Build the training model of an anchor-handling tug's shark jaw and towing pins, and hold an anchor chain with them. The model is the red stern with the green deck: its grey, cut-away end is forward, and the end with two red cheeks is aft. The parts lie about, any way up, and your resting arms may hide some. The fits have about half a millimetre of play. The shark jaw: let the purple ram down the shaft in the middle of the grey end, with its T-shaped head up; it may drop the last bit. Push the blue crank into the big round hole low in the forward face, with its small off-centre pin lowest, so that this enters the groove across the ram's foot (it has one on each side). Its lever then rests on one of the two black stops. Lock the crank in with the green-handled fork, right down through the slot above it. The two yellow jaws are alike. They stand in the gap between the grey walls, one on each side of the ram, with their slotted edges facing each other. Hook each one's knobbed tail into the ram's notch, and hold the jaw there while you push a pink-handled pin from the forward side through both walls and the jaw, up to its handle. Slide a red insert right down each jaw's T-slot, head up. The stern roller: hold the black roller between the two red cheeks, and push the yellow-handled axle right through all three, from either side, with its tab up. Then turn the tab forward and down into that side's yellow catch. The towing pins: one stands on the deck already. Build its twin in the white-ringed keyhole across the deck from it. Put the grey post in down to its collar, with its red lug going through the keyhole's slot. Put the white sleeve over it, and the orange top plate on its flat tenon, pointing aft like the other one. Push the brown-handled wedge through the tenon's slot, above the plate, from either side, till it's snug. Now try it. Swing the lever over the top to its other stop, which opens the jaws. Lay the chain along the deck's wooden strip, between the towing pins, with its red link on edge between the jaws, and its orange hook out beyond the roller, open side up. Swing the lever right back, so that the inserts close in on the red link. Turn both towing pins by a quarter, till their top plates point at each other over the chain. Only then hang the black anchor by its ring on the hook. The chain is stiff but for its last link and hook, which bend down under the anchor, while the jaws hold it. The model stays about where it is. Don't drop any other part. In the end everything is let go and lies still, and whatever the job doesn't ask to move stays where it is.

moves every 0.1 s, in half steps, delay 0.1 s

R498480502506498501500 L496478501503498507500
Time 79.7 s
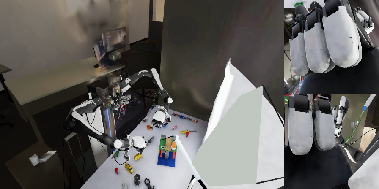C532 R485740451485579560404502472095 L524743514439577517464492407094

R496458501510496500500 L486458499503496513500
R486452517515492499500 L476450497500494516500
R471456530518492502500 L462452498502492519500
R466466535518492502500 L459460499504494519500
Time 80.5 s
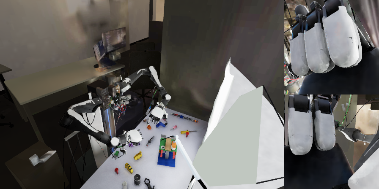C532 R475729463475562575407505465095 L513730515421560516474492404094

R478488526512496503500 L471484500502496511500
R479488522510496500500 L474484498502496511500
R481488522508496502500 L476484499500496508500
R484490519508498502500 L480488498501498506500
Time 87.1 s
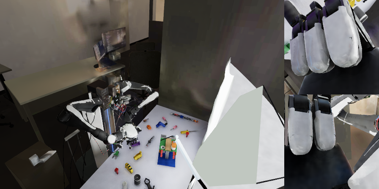C532 R468723472471552580408507462095 L475769489468594493523500403046

L498514502
L498514502
L498510502502500502460
L497510503502500502460
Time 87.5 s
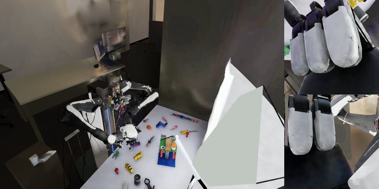C532 R468723472471552580408507462095 L475770488468594492522499402038

L499508506502500502471
L498506508502500502477
L498506508503500503477
L497506505503500503477
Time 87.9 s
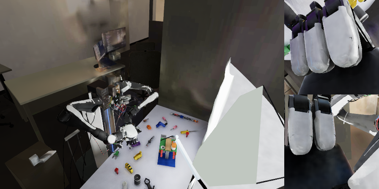C532 R468723472471552580408507462095 L475770488468594491522499402027

L497506505
L499506506
L499506506
L499506506
L499506506
L499504504
L499504504
L499504504
L499504504
L499504504
L499504504
L499504504
L499504504
R501502496498496498500 L501492504500498502490
R503506495495492495500 L503478503498496502490
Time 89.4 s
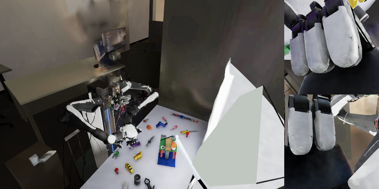C532 R468723472470552580408507461095 L475770488467594492522499402027

R508512492488488489500 L508472508492492510490
R510518490485486484500 L519468506481488512490
R515518489482484480500 L545462510473486510490
R515518489480482477500 L563456512471486510490
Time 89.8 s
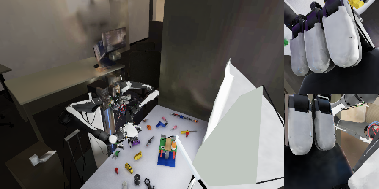C532 R468725471469560574412510454095 L474769491458590487528499404027

R519516490480482477500 L582452516470486506490
R519514490482482480500 L591450516469486503490
R514510493487488485500 L569460511478492497490
R516508493489490485500 L569460511479492495490
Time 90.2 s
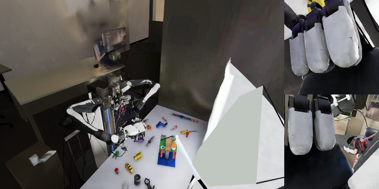C532 R471729468471575559421515441095 L486764496448579466542489410027

R516508491485488482500 L567454511474490505490
R516506493487488485500 L563460512477494501490
R518506494487488485500 L573458514478492497490
R523506491486486481500 L570452515475492503490
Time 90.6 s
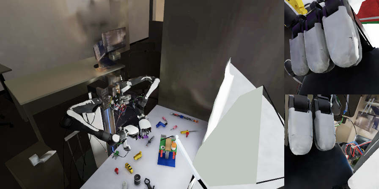C532 R474730467475584549428518433095 L496759500445569454550483415027

R518506492489488483500 L561454513477494501490
R520504494489490485500 L563454514478494499490
R522504493485488482500 L558448515474492505490
R522502495487488483500 L550454513479494502490
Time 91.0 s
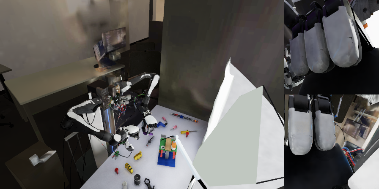C532 R478732465482591539437519425095 L507753505443557440560479423027

R522502493487488483500 L553452512479494502490
R524500493486488481500 L551444511476494509490
R520500494489490483500 L547450510479496504490
R522498495487488483500 L547448508479494502490
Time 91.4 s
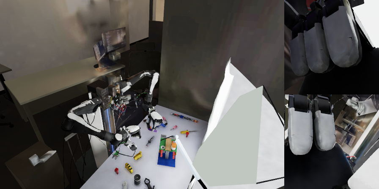C532 R482732464492596528446519418095 L518746509445544429569476431027

R524500493485486482500 L546442506477492509490
R523498497489488483500 L540448503480494506490
R523496497489488483500 L541444499481494504490
R525496497486486481500 L539434492477494511490
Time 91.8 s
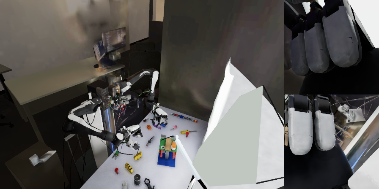C532 R486732463501598519455517412095 L528738512448531420576475440027

R523496497487490483500 L531440490480496508490
R523494499487488483500 L531438482480494508490
R527492498486486479500 L526430473479492514490
R523494499489490483500 L518442473482496508490
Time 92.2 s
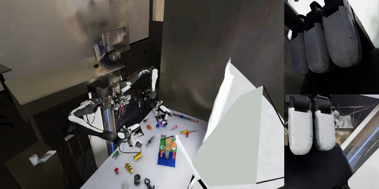C532 R490731462513599510466514407095 L536729511453516413584478450027

R521494498491490486500 L516442465482496506490
R523492499487488483500 L513440452481494512490
R523492499487488483500 L512438447481494512490
R522492501489488483500 L509442441481496510490
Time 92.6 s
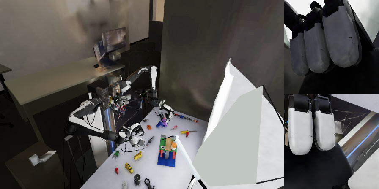C532 R494729461524597503475509404095 L543720505460503409590483460027

R522492501487488483500 L507448432481496510490
R522490501487488483500 L504452427482496508490
R522488501490488481500 L501460422481496510490
R524488501488488481500 L498466416479496512490
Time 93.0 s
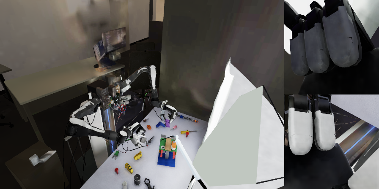C532 R498728462535594497483504402095 L548714496467493406594487468027

R522492501487488483500 L496470417479496512490
R525488506486484479500 L495478421477494513490
R527484506485482476500 L496486425472490514490
R527482508483482476500 L492496445477492513490
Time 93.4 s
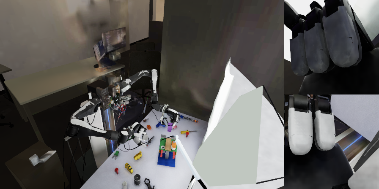C532 R503725462550586492494495400095 L551711482478476405597496478027

R526482510483482474500 L483502464481494510490
R526480510483480474500 L480500479487500501490
R526482510481480475500 L485496486491502494490
R526480512481480475500 L488496489495504493490
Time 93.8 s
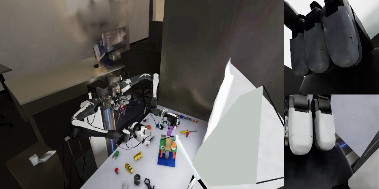C532 R508721464567574490506482402095 L550714477486466407599504484027

R523480515483480474500 L488494491495504493490
R521480517483480474500 L488488491495504493490
R519484514483480476500 L486484491495504493490
R519482516483480476500 L488480491496504491490
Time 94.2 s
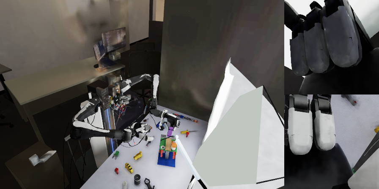C532 R512717466580559492515467407095 L551716477486466407599504484027

R517482516483480476500 L488480491496504491490
R514482519483480476500 L488480491495506493490
R514484519483480476500 L488480491495506493490
R512486521483478476500 L491486494497502495490
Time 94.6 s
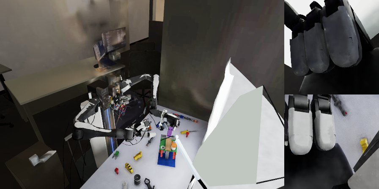C532 R514714470590543498521452415095 L550715477485466407599502483027

R512486519482478478500 L495490495
R510486519482478478500 L498494498
R510486521483478476500
R505488522483478476500
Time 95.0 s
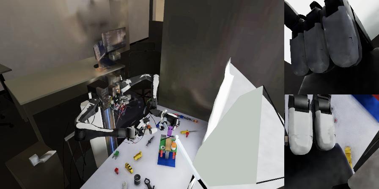C532 R516711474596527509524438425095 L550714476484465408599500483027

R505490522482478478500
R504490519482478478500
R504490519482478478500
R502494521482478478500
